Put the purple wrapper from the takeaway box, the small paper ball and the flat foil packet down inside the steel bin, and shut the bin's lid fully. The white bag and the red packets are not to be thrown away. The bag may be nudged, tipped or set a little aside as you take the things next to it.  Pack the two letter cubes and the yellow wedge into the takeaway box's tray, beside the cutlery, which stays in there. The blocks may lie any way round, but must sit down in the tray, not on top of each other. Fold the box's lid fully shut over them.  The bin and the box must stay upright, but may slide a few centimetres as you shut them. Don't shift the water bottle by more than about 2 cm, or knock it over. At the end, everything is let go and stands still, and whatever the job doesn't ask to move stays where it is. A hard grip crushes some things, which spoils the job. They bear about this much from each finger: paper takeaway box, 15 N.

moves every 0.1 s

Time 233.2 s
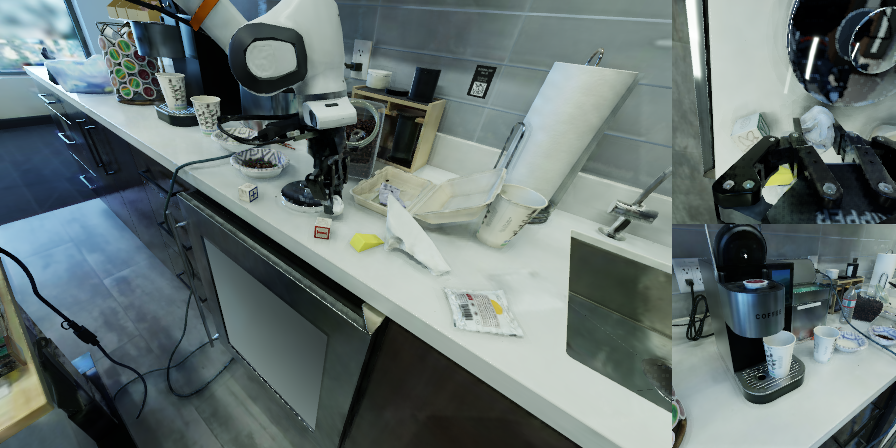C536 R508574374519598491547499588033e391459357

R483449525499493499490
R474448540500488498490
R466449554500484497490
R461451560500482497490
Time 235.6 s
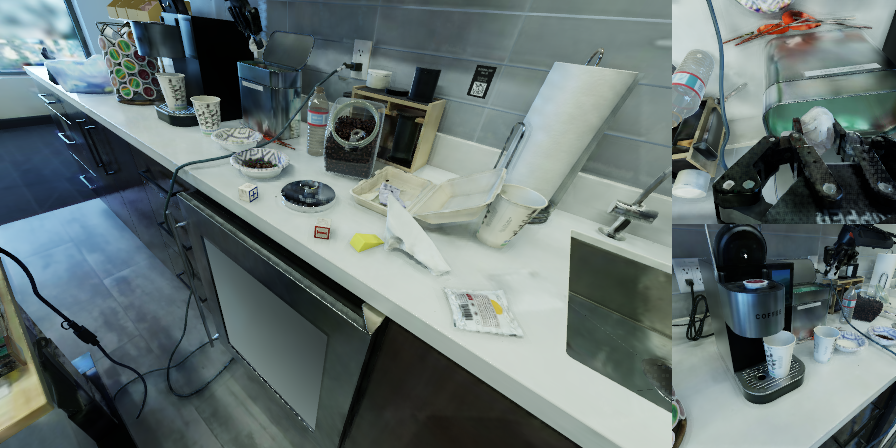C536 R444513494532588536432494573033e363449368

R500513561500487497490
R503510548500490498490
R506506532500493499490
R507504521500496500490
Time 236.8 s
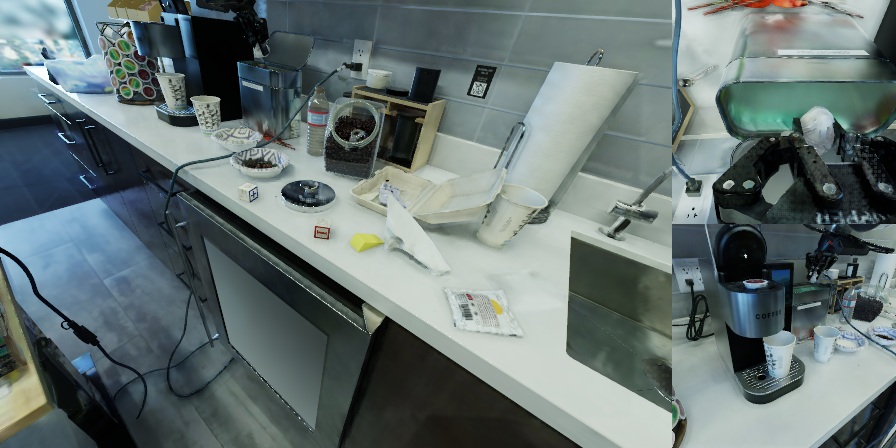C536 R445517508530587539425496566033e368461379

R499495501
R498497500
hold
R499501498
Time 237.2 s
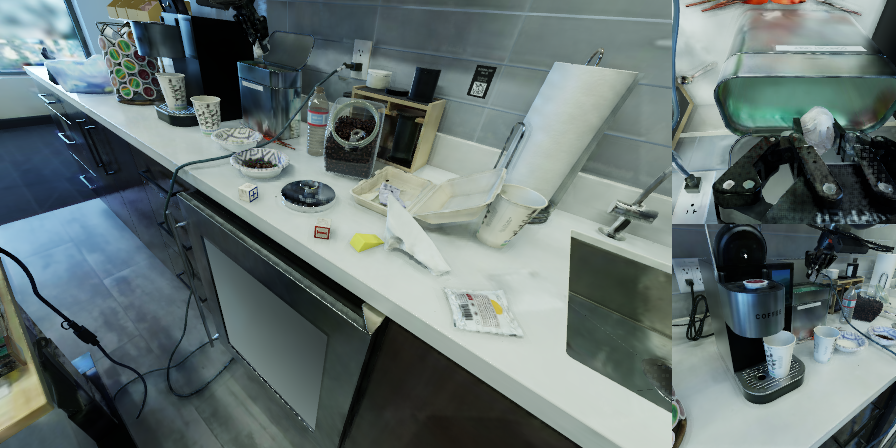C536 R444516509529587539425496566033e368461379

R499501498
R500501498
R500501498
R499501498
R500501498
R500501498
R500501498
R500501498
R501509500501500499490
R503517503
R506528507502501499490
R509537511503501499490
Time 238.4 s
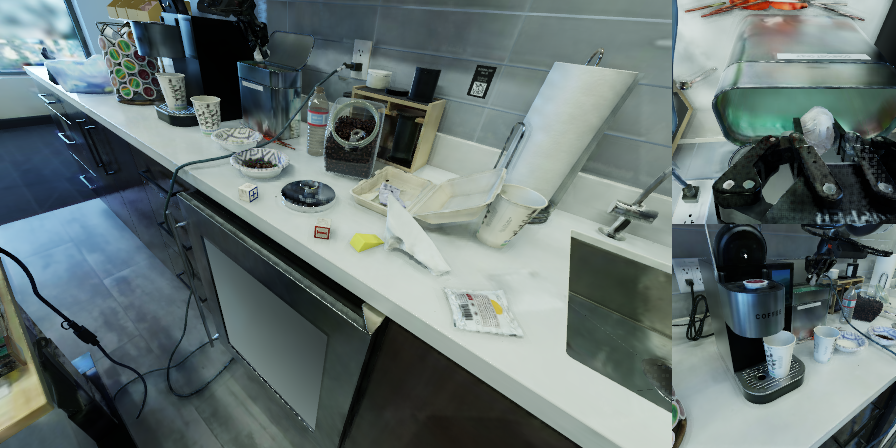C536 R444522509529588538425496566032e368462379

R512543514502501500490
R513546516501501501490
R513543517499500503490
R514538520498500504490
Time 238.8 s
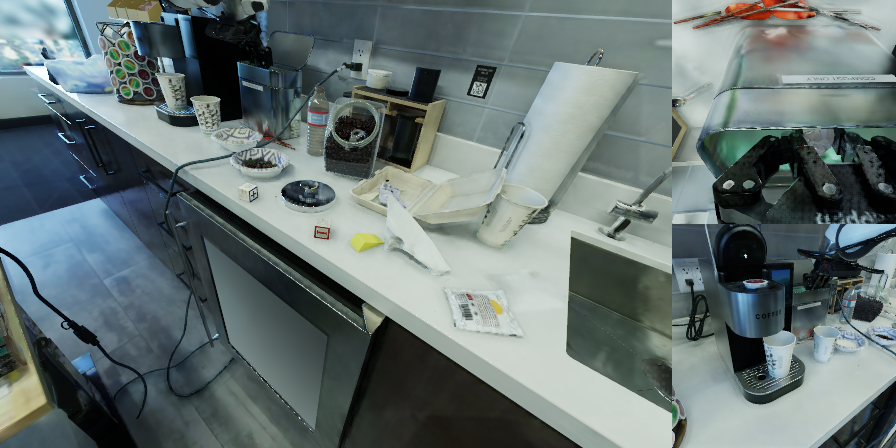C536 R447537510527590536425496566032e371469383

R514531520497499504490
R513525519497499504490
R510518517498499503490
R508512516499499502490
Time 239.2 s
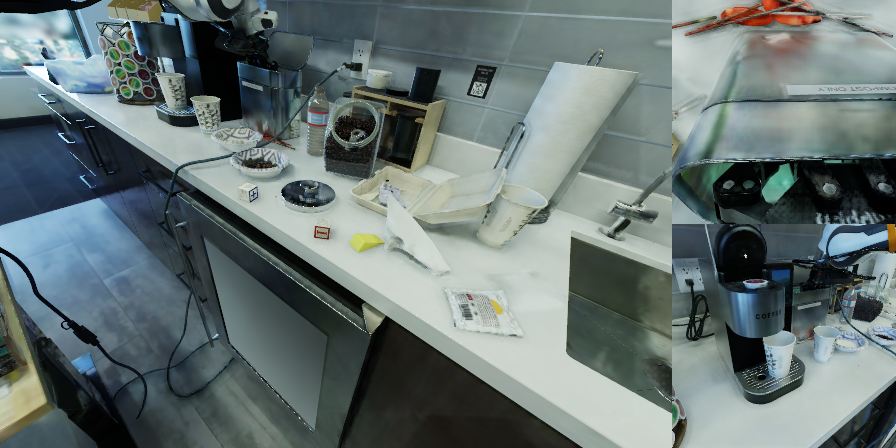C536 R449545512523592531425496567032e375480388

R506505514
R504500512
R503498510502499500527
R502497508502499500527
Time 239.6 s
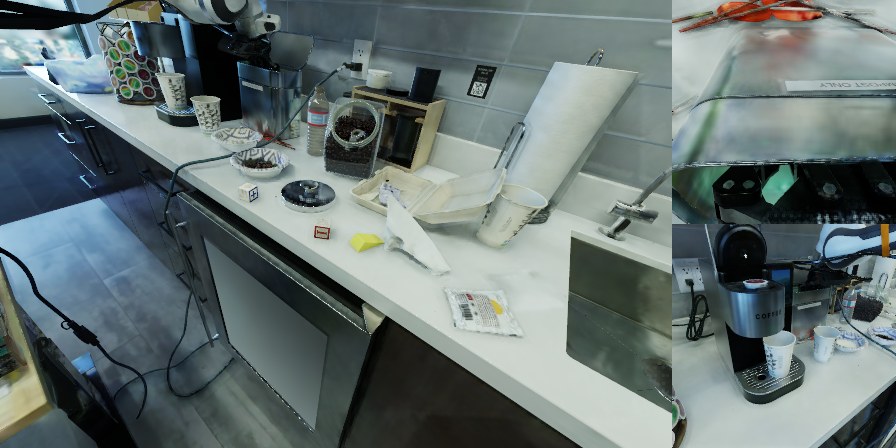C536 R450546513522593531425496566036e376485389

R502497507501499500527
R502498506501499500520
R502498506501500500512
R502498505
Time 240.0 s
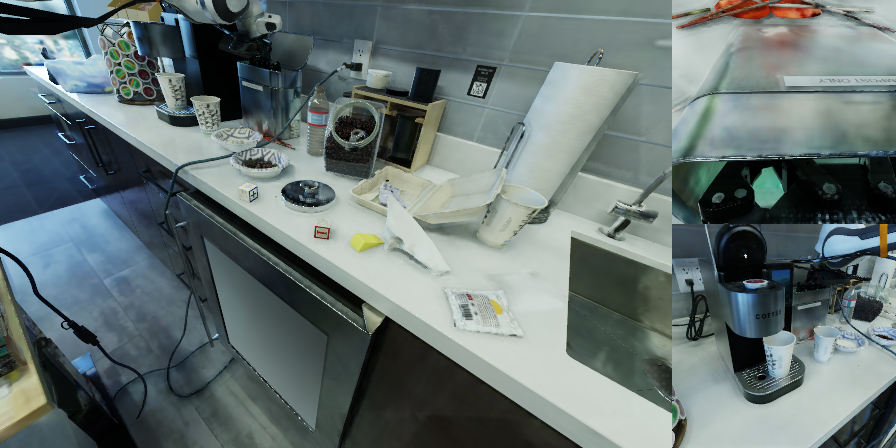C536 R450546514522593531425495566060e377487390

R501498503
R500498502
R499498500
hold
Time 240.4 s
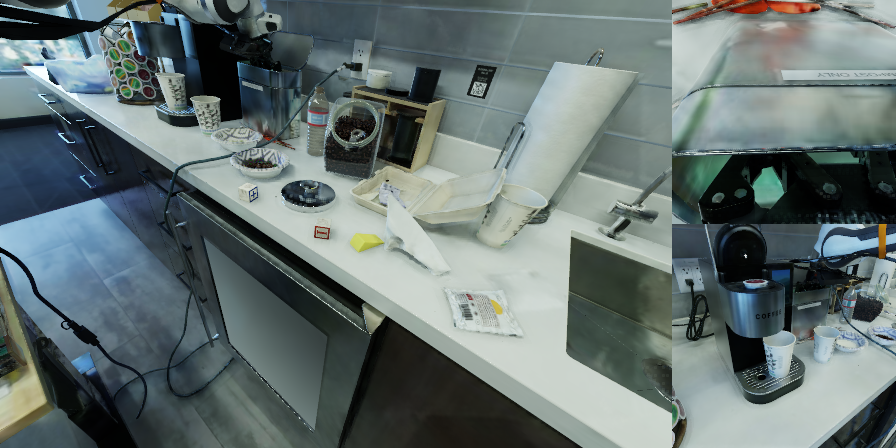C536 R451546515522592532425495566060e377489390

hold
hold
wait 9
R498497498501500499500
R498493498
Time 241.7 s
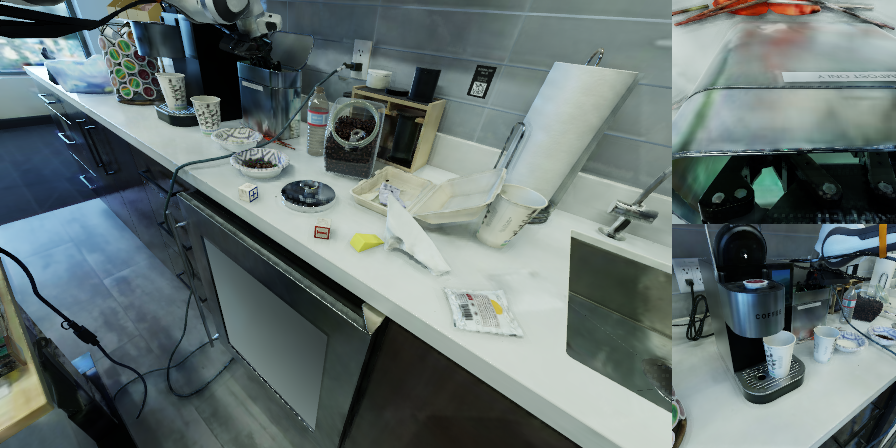C536 R450546515522592532425495566060e377489390

R496483497504501496500
R494473497506501493500
R490460493507502491500
R488450487506502489500
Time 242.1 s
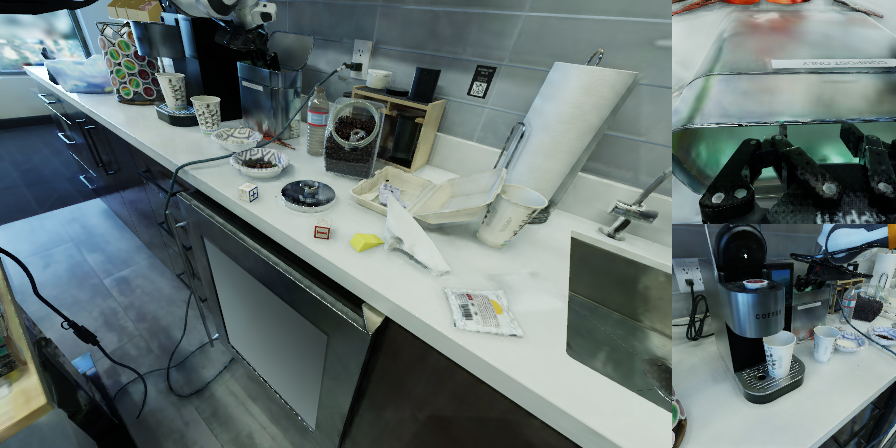C536 R449539516525590537425494566060e374479388

R488443482503502489500
R489440479501502491500
R505457464500504494527
R522475451500507497527
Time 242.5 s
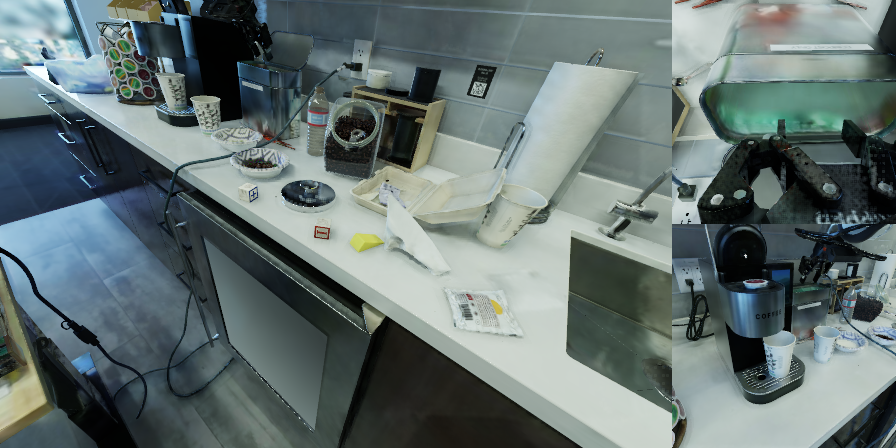C536 R446521510532586539427497568067e368463380

R538494436499510500525
R547504428500511502516
R548506424501512503508
R544504423502512504500
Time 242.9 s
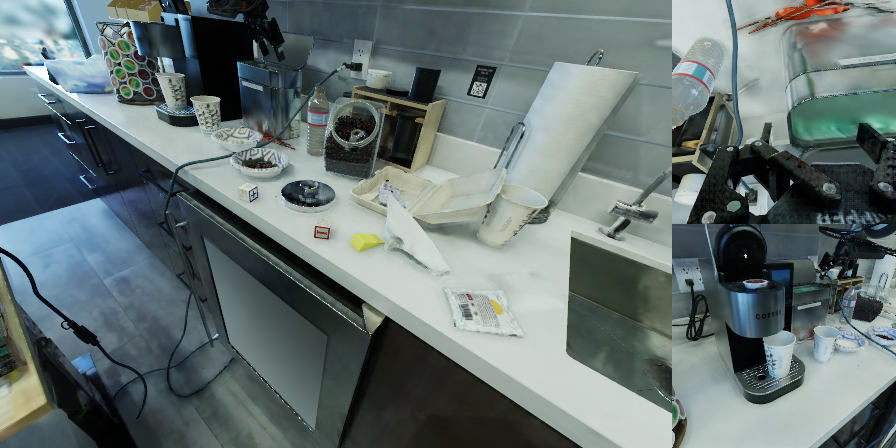C536 R458521492533588533434496575088e369455372

R539501423502511504500
R536498424502510504500
R535497425502510504500
R536497425502510503500
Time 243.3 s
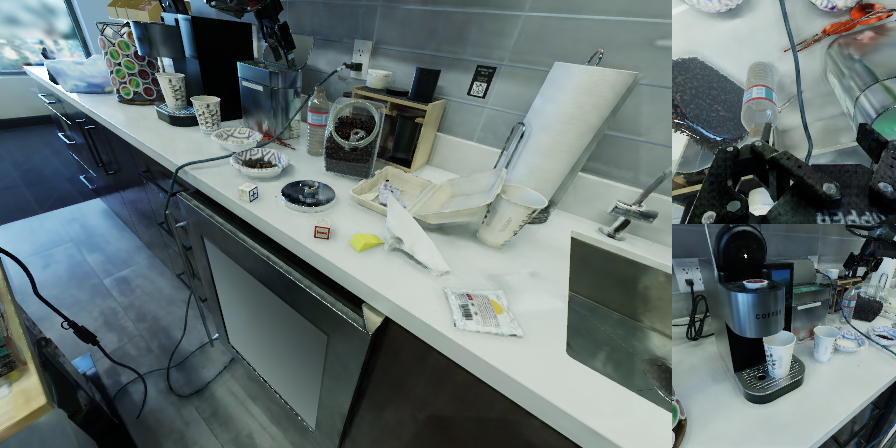C536 R472522465532591528447492585088e370447361

R538499426502510503500
R540501427502509503500
R543504429502509503500
R546507431501509503500
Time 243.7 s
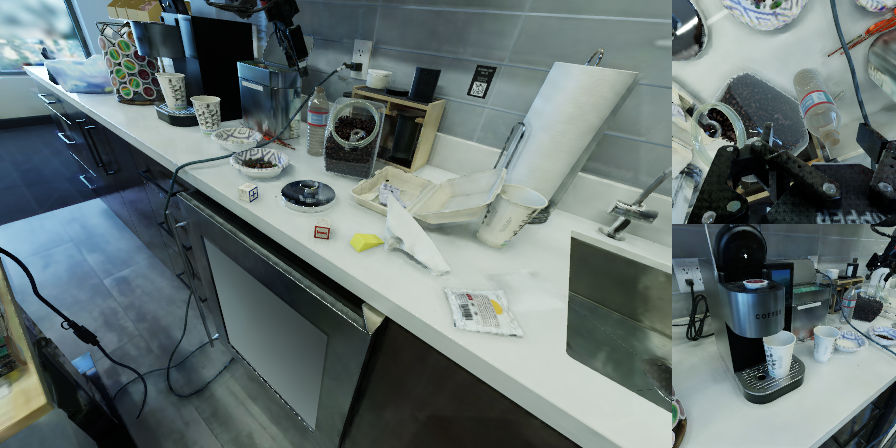C536 R483524441530592525459488590088e372444353

R549512434501510503500
R552516437500510504500
R556522443500509504500
R561528448500509504500
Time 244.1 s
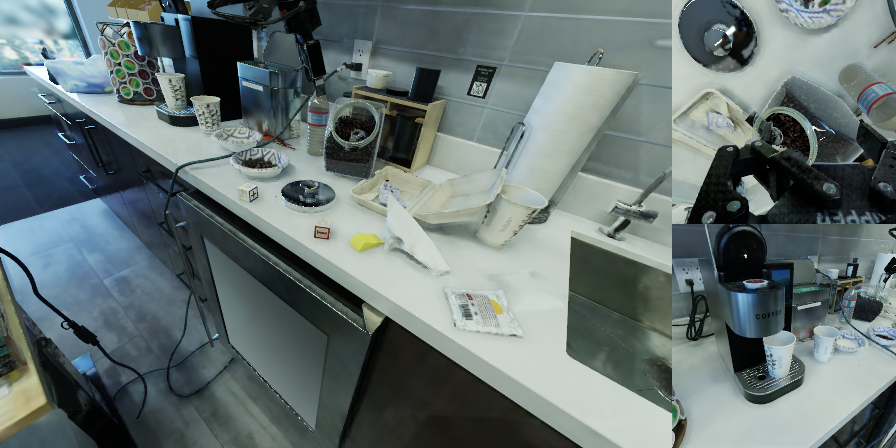C536 R496529419527594522471486595088e376445349

R568535456500509503500
R574540462500508503500
R579545470499507502500
R582549475499507502500
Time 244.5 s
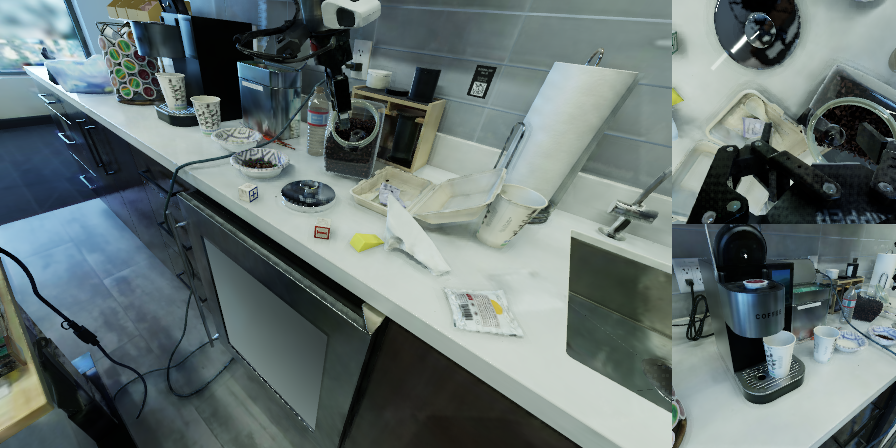C536 R511541404524595519483484597088e387453349

R582552481499506502500
R582554485499506501500
R574547491500504501500
R566540496500503500500
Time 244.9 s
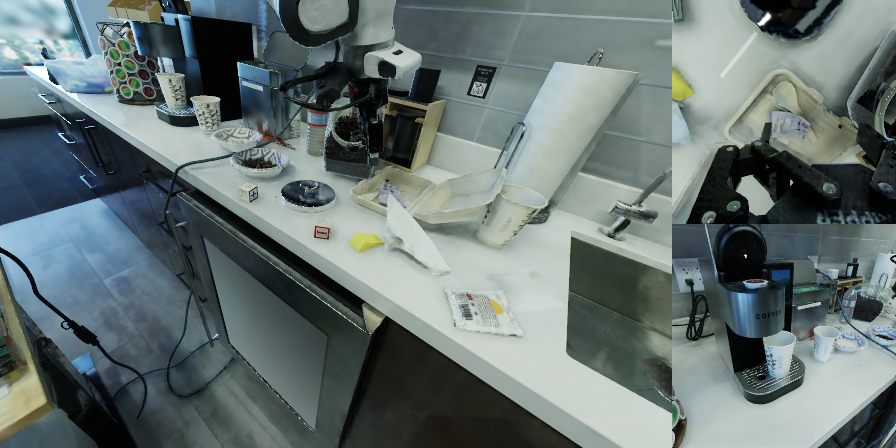C536 R528556396521596517491485598088e402470351

R552527502
R541518505501502498500
R529509508
R521503509
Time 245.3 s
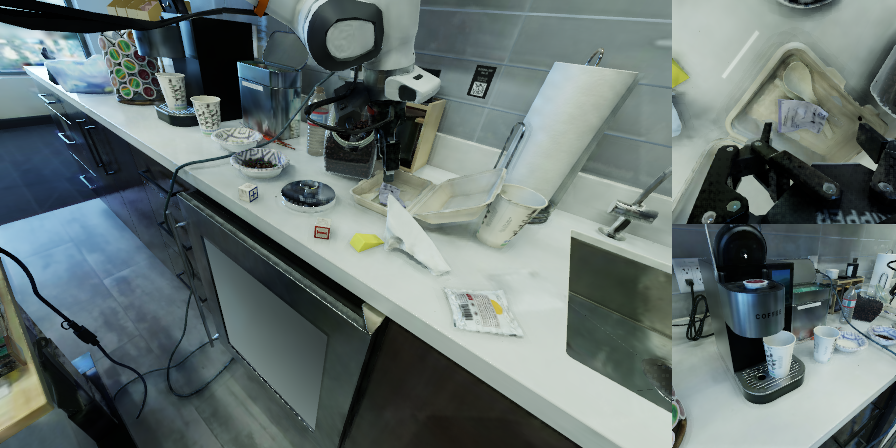C536 R536562394520597516493485599088e409482351

R516500508
R513500507
R512501505
R511502504
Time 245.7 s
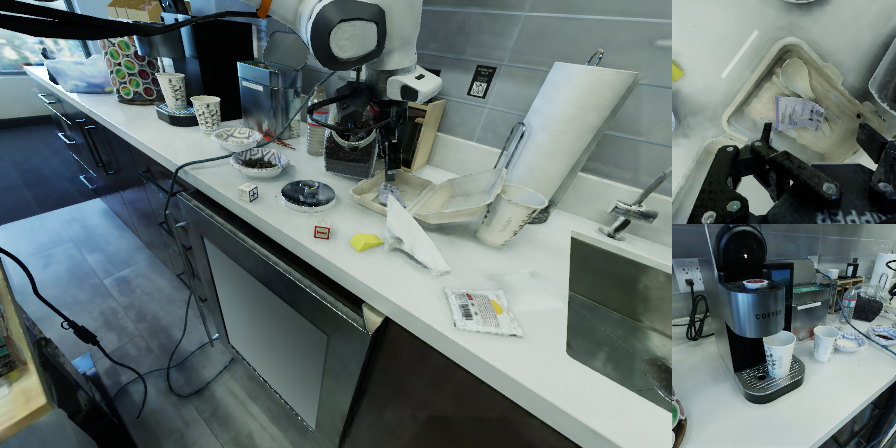C536 R537562395520597516494485599088e410485351

R512501504
R512496505501499497500
R510489506501499497500
R508485506501499497500
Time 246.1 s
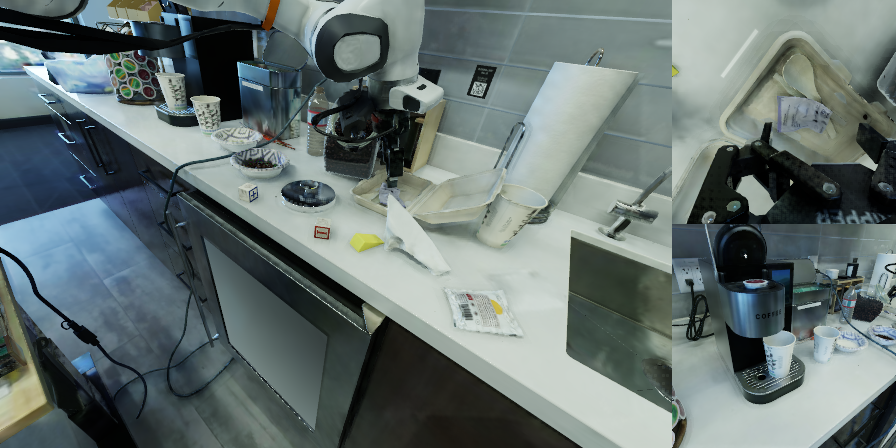C536 R539565395521596517493484599088e411489351

R504487505
R501492502
R499498500
R498501499
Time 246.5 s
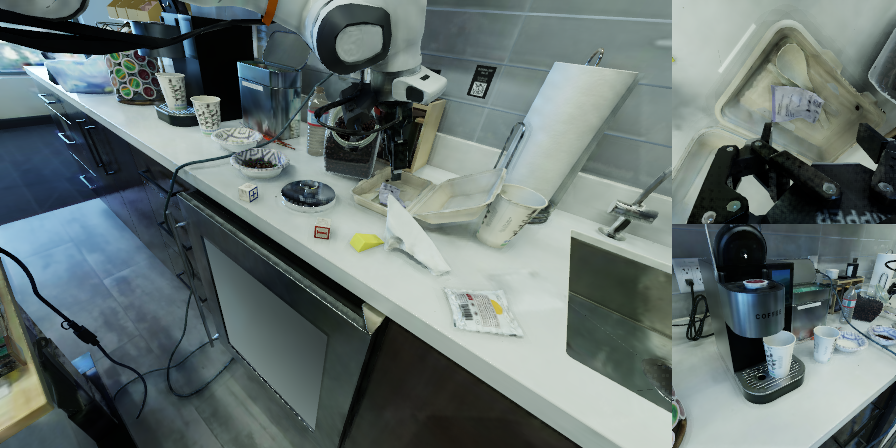C536 R541562397522596517493484598088e412489351

R498501499
R498501499
R498501499
R498501499
R498501499
R498501499
R498501499
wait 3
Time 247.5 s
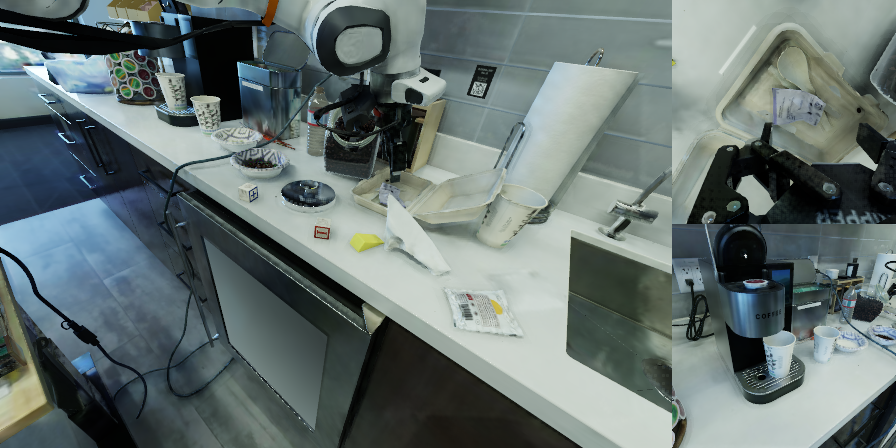C536 R540563396522596517493484598088e412489351

R499498500
R500498500
R498506497
R497515494500500501500
R499527495
R502535496501499501500
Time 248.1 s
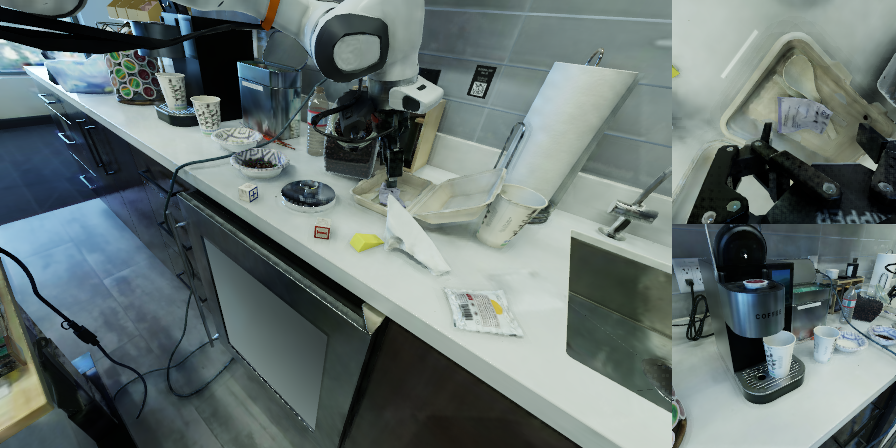C536 R539567395520597516494485599088e412489350

R506534500
R509530502
R512525503
R514519505501498497500
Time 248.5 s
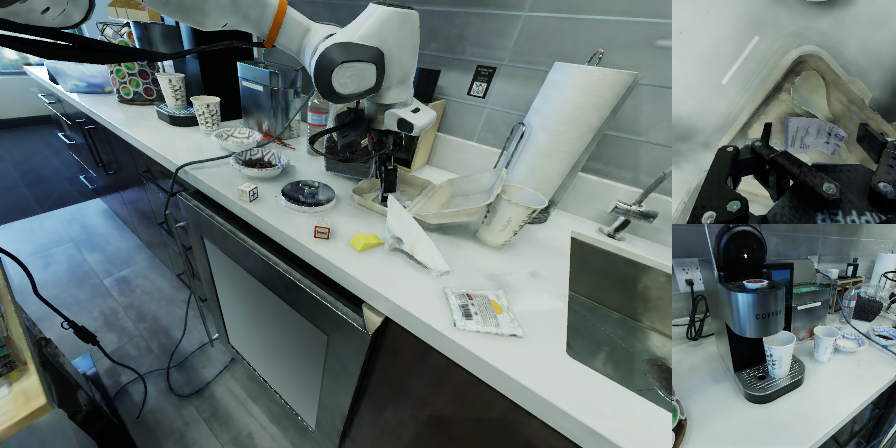C536 R537575394518597516495485599088e412492351

R515516505501498497500
R516515506501498497500
R515511504501499497500
R513508503501499497500
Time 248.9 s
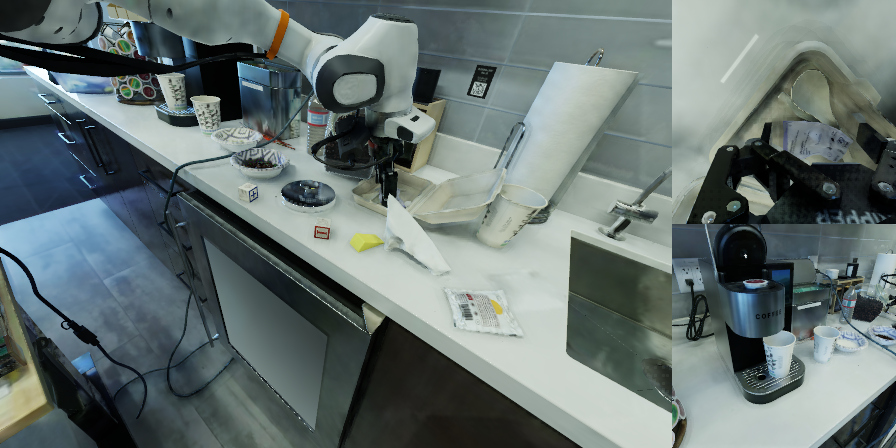C536 R539579395518597516494485599088e413496351

R511505502
R511503502
R511502502501499498466
R510503502501499498466
